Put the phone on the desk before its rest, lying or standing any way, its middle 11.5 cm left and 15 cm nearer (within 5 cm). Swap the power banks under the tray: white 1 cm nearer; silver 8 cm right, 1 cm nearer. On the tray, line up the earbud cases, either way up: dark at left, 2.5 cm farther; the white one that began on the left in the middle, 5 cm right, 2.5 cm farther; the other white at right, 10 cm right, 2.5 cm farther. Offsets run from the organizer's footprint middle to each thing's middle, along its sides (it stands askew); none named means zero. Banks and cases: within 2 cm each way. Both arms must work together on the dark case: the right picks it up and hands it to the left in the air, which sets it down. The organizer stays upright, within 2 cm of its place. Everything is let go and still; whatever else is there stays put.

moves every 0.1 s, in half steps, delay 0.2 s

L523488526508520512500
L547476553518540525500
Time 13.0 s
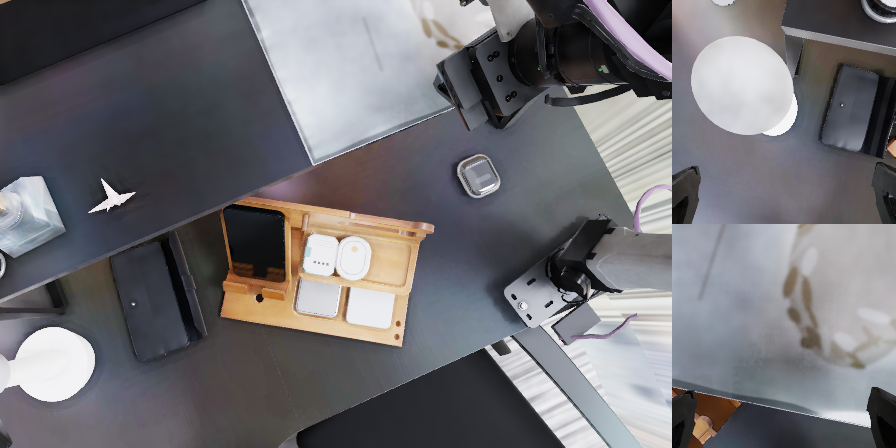C580 R534621316470588538581502559090 L408622229471588538581501559090

L588468578530562537500
L614458591539574541500
L620490593540566527500
L616522595537556512500
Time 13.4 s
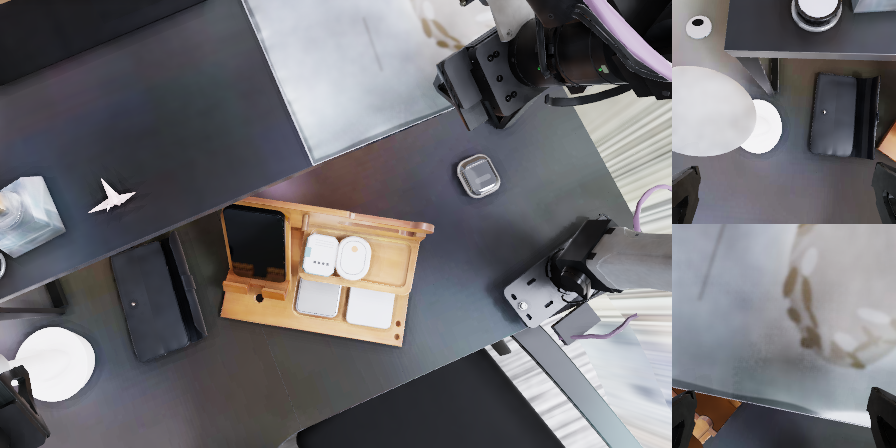C580 R534621316470588538581502559090 L419620237472582550591506541090

L603566585525540494500
L597584577521528486500
L593586569522520482500
L594580562528518481500
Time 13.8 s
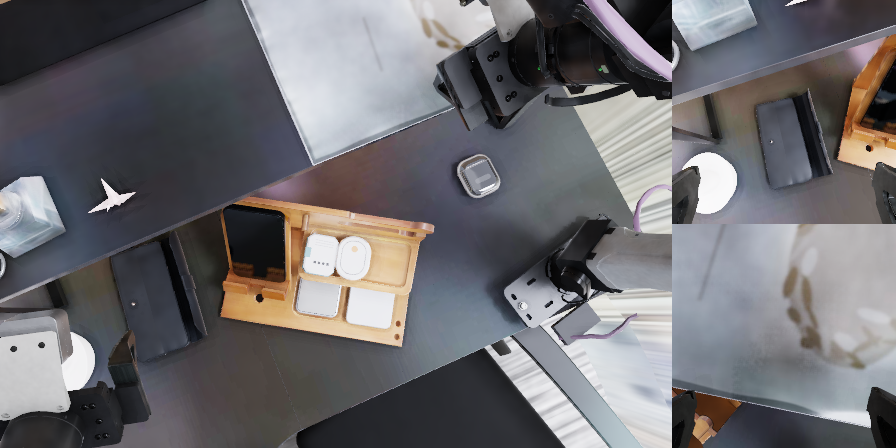C580 R534621316470588538581502559090 L442631249489574567599506509090

L595572558534518486500
L599566556539518490500
L593552546541520494500
L583538541544518497500
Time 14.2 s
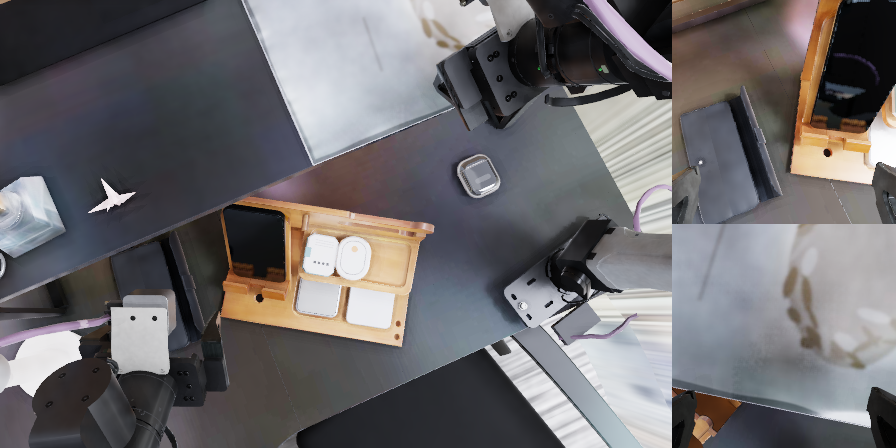C580 R534621316470588538581502559090 L460651254506571571600498494090

L553524530537510499500
L535518523527506501500
L513496523520500501500
L504486521516498500500
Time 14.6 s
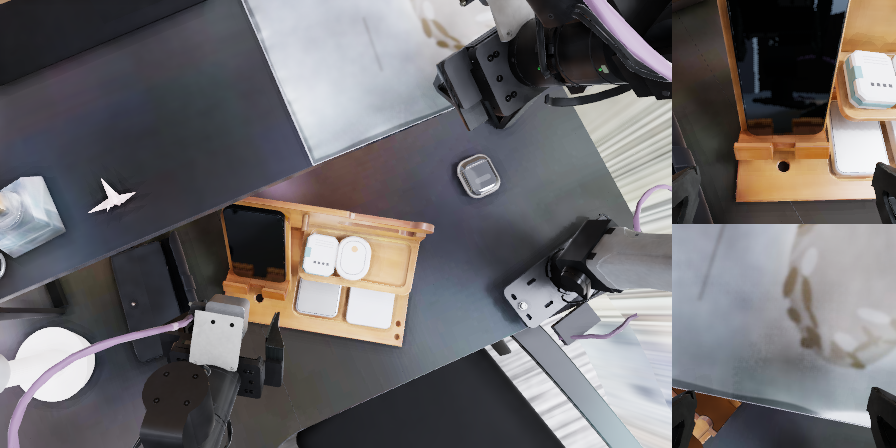C580 R534621316470588538581502559090 L472663254514563576598499483090

L499484514511498499500
L498490509507498501500
L498494506
L499496504
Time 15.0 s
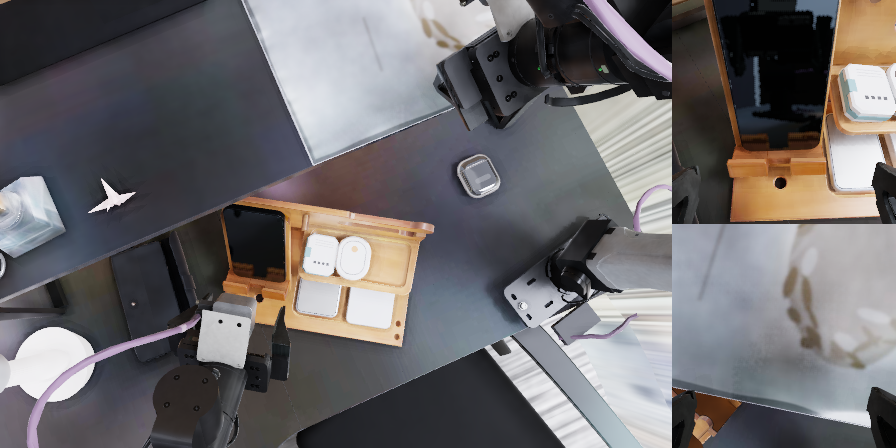C580 R534621316470588538581502559090 L472662256514559579598500482090

L499498504
hold
hold
hold
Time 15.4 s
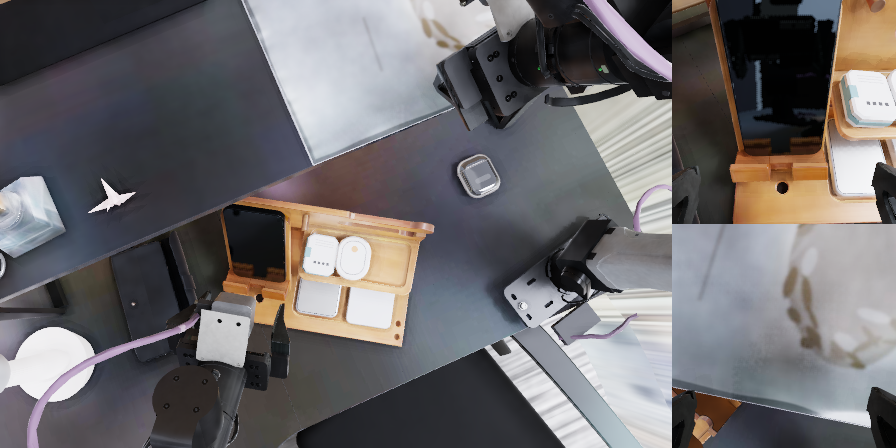C580 R534621316470588538581502559090 L472661257514558580599500483090

hold
L502498520504500498500
L505494542510498497500
L506502566512498497500
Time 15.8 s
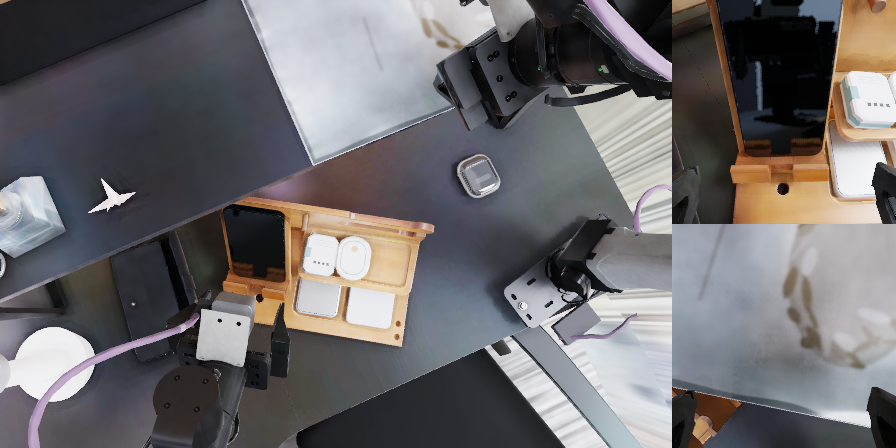C580 R534621316470588538581502559090 L472661257513558581599500483090

L506502582514498498500
L508498580514498498500
L508490576514498498500
L507492559511498499500
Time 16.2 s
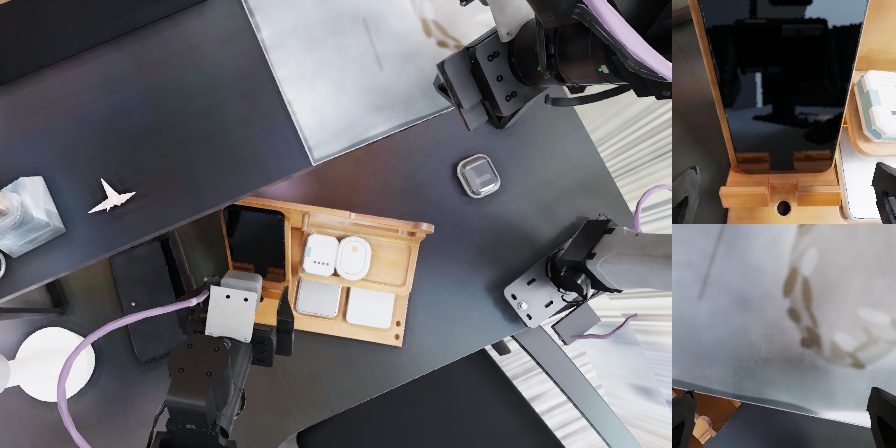C580 R534621316470588538581502559090 L473670265513561579599500484090

L506506541506500499500
L503502525
L502490520
L502480517507500498500
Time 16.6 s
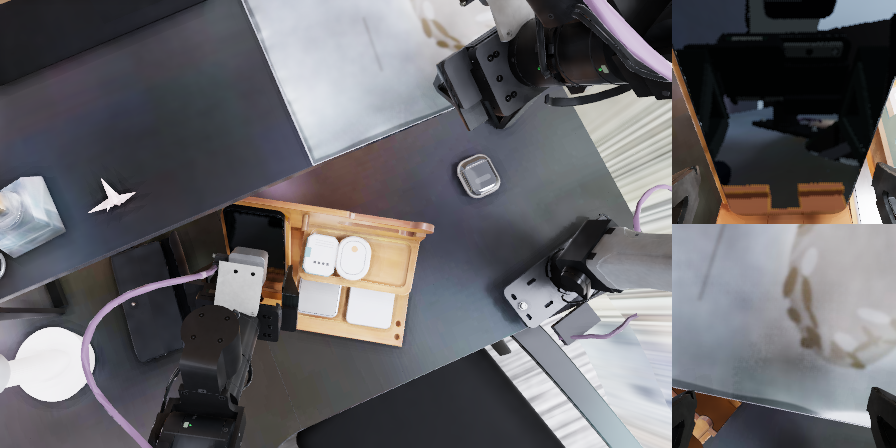C580 R534621316470588538581502559090 L473673270512560579599500485090

L500480516507500498500
L502482514
L502484514
L501486511
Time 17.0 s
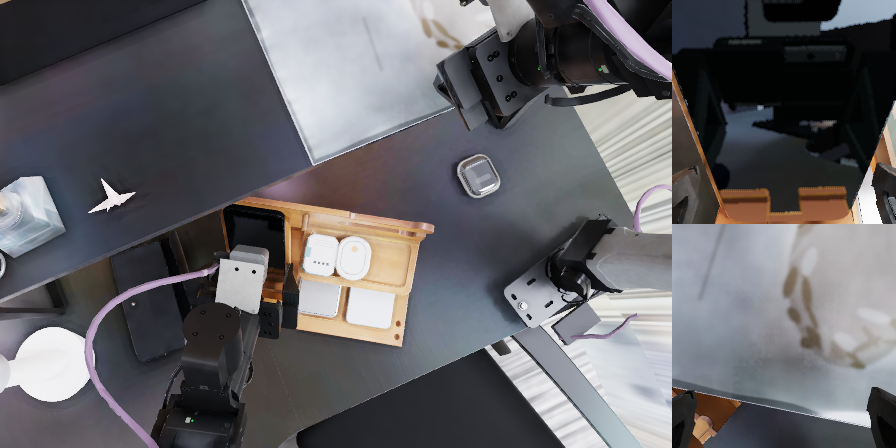C580 R534621316470588538581502559090 L473673271512560579599500485090

L501488508
L500496503
hold
hold
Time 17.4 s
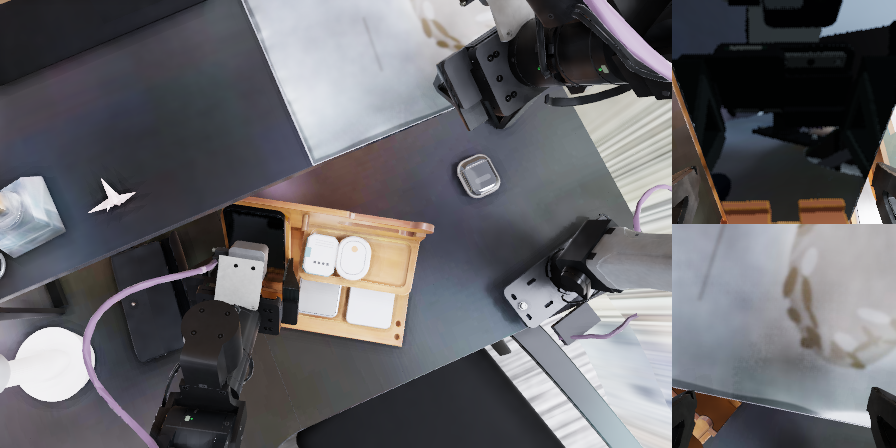C580 R534621316470588538581502559090 L474671272512558581599500485090

hold
L500502503500500500493
L501504506500500500493
L501504506500500500495
L502502504
L500500503500500500482
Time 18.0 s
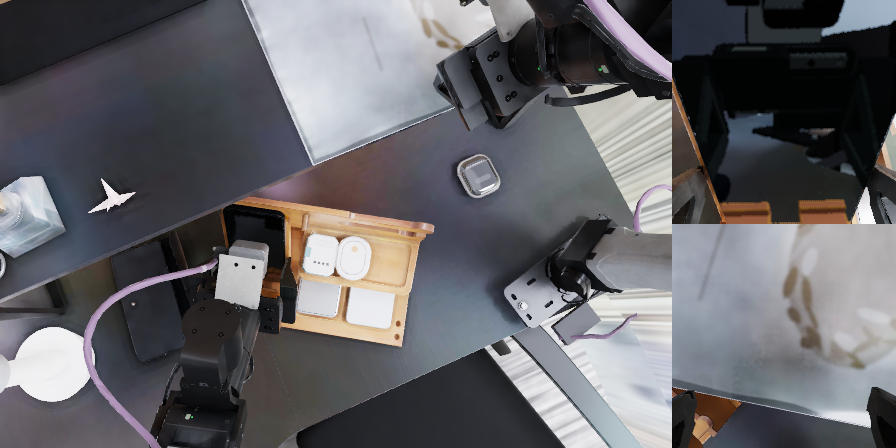C580 R534621316470588538581502559090 L474671273513558580599500485083

L500500503500500500482
L498500503500498500488
L500500503500500500489
L498482499516500500489
